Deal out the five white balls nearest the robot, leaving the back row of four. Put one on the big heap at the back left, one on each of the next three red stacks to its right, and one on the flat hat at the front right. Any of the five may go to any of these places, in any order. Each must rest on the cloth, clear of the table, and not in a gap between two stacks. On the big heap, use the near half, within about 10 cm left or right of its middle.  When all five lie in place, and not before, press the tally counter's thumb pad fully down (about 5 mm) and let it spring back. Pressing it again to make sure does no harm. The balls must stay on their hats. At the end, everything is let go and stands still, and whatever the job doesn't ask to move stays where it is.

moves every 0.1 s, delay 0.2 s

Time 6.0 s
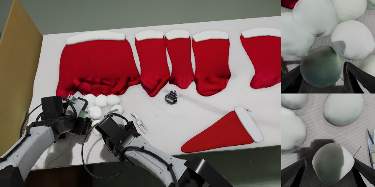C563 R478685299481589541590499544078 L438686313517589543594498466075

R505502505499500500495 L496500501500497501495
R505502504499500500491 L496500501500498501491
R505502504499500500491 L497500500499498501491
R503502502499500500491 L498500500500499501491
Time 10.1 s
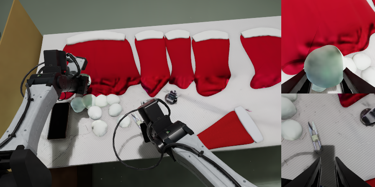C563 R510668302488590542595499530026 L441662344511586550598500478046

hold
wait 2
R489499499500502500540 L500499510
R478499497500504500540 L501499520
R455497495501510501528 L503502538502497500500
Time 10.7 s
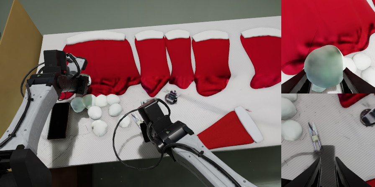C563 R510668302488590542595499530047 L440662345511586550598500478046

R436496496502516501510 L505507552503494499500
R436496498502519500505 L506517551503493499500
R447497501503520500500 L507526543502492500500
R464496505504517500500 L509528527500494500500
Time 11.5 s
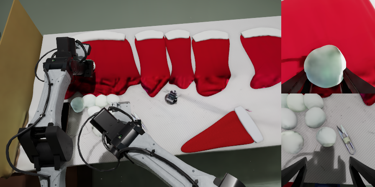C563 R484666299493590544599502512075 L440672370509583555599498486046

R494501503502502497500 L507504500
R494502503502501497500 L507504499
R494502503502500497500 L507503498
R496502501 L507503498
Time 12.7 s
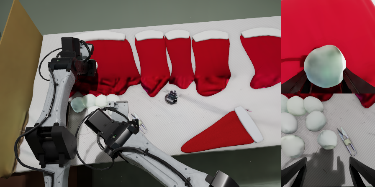C563 R483666300496589546600499510076 L442673371507583555599500487045

L499502499
L499502499
L499502499
L499502499
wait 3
R498510505500503500500
R497520511500505500500
R497534520500507500500
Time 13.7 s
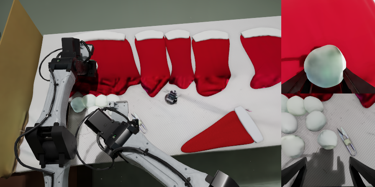C563 R483667300497589546600499510076 L442673370507583555599500487045

R499542527501509501500
R502536526501507501500
R507528525501506501500
R506514521502504501500
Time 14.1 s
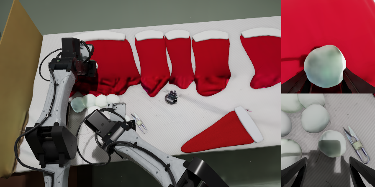C563 R480681304499590544600498505076 L442673370507583555599500487045

R505508516502503501500
R504504512
R504501511
R504500511502502501495
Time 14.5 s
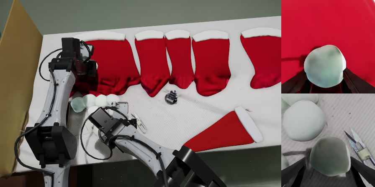C563 R481685307500590544600498503076 L442673370507583555599500487045

R505500510502502501495
R505500510502502501491
R505499509501502501491
R506500509501502500491
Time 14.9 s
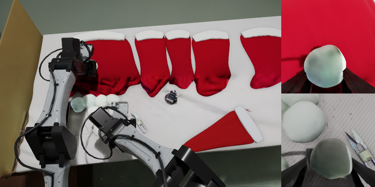C563 R480685308500589545600499503068 L442673370507584555599500487045

R504500507501501500491
R502500504501500500491
R500499502501500500491
R501499500500500499491
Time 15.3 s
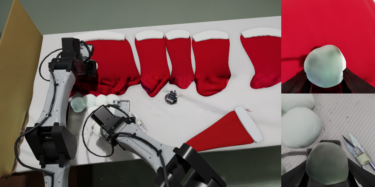C563 R482685310500589545600500501054 L442673370507584555599500487045

R501499500500500500491
R500499500500500500491
R501500500500500500495
R500499500500500500495
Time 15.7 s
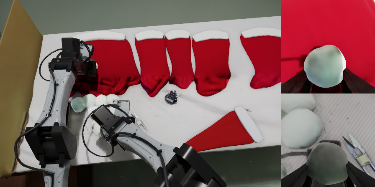C563 R482685310500589546600500501047 L442673370507584555599500487045

R501500500500500500495
R500500500500500500506
hold
hold
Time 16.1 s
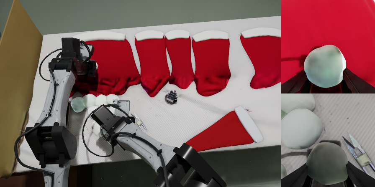C563 R482685310500589546600500501047 L442673370507584555599500487045

R502490500
R504481500
R511461501
R516441503
R531434503504500504500
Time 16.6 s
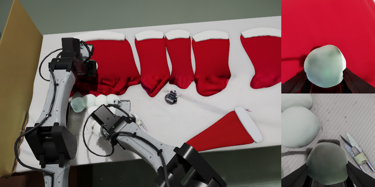C563 R484685309504590542600495501047 L442673370507584555599500487045

R543436503505499506500
R562461494503498504500
R574489485498497501500
R576505481496496500500
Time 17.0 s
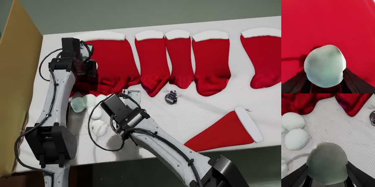C563 R499665312502587548600499498047 L442673370507584555599500487045

R573507481496495501500
R571503482498494502500
R569502482498493502500
R567503482498492502500
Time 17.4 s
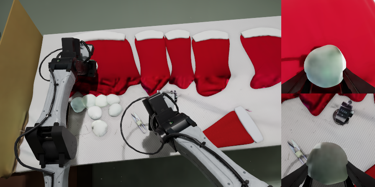C563 R527666309504588547600498494047 L442673370507584555599500487045

R565505482498491502500
R564506482499490503500
R562506483499489503500
R558512484499488503500
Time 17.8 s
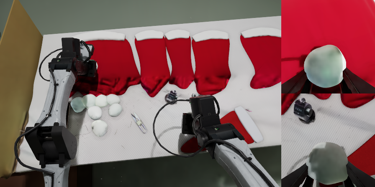C563 R556666305507589546600497491047 L442673370507584555599500487045

R554517486500488503500
R540525487500487504500
R526533489499488504500
R508535490498488505500
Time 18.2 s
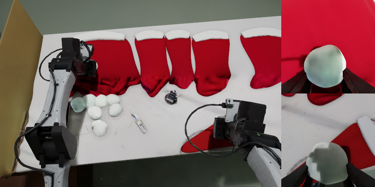C563 R581669302508588547599496491047 L442673370507584555599500487045

R499531490498490506500
R494523492499492506500
R492519493500494505500
R489514494500495505500
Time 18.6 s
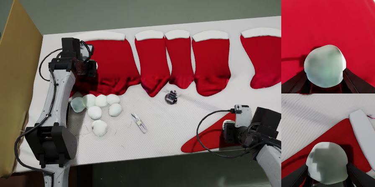C563 R588677301504589546600497497047 L442673370507584555599500487045

R487511493499496505500
R487508494499497506500
R488508494499497506500
R488508494499497506500
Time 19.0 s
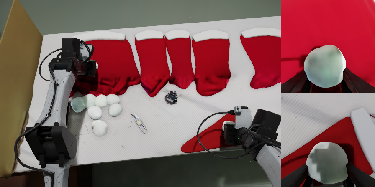C563 R588679301504589546600496499047 L442673370507584555599500487045

R488507494499497505500
R490506494500498504500
R493504496500499503500
R496501499
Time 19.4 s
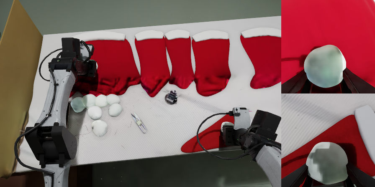C563 R586680299500589545600500500047 L442673370507584555599500487045

R499498502
R500498501
R501498501
R501498501
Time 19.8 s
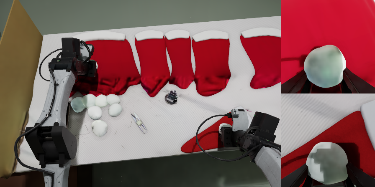C563 R585681299498589545600502501047 L442673370507584555599500487045

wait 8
R500499501500500500535 L500500500500500500535
R500499501500500500534 L500500500500500500535
R500499501500500500517 L500500500500500500518
hold
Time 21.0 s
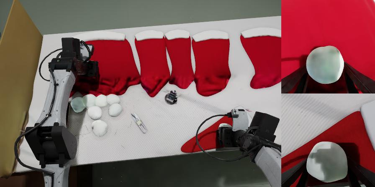C563 R585681299498589545600502501080 L442673370507584555599500487079

hold
hold
R501490497 L500490495
R501481493 L499480490
R500461488 L497455480
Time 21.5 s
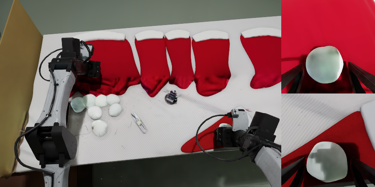C563 R584681298498589545600502501080 L442675370507584553599500487080

R501445488503500499500 L496424473505500500500
R487444495505498498500 L493410459507499500500
R473451502505497498500 L489411447506497500500
R449472508502494499500 L484428436504495500500
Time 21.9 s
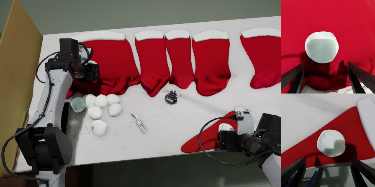C563 R583667292498590544600502500080 L442664359507586550599499487080

R436486514501493499500 L482444432502493500500
R430494515500494499500 L482454428500492500500
R431496516499495499500 L482456428499491500500
R431496520500495499500 L482455426499491500500
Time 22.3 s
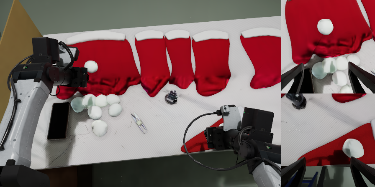C563 R560661295491589545599503515080 L438643337505586552600499492080

R431497522501494499500 L482454427500490500500
R430499521500493498500 L482455427500490500500
R429499521500493498500 L483457427500491500500
R427499523501492498500 L483459428500492501500
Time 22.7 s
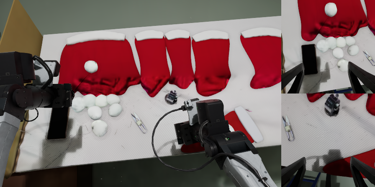C563 R535660300484589543596503530080 L433629311501587549600498502080

R427500522501492498500 L484461429500493501500
R426501522501492498500 L487467441500496501500
R425503521502492499500 L489472453
R427509520501493498500 L493478472502501501500
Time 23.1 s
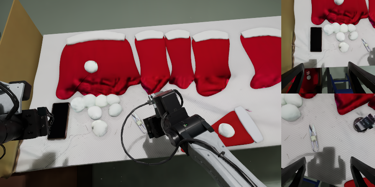C563 R509659306479589540591502542080 L428617285496589546599498512080

R429515518501494498500 L496480484504503501500
R441517515500497498500 L500484493505503501500
R454519512500499497500 L501487497504503501500
R471514510 L502489499504503500500
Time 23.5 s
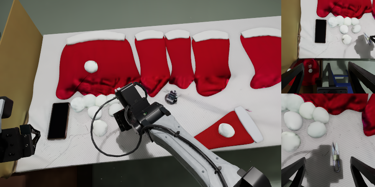C563 R485662312474589538586503551080 L425613277495589545599499514080

R481512507501502497500 L501490500503502500500
R491509504500502497500 L501490500503502500500
R495508503500501497500 L501490500503502500500
R497508502500501497500 L501492500503502500500
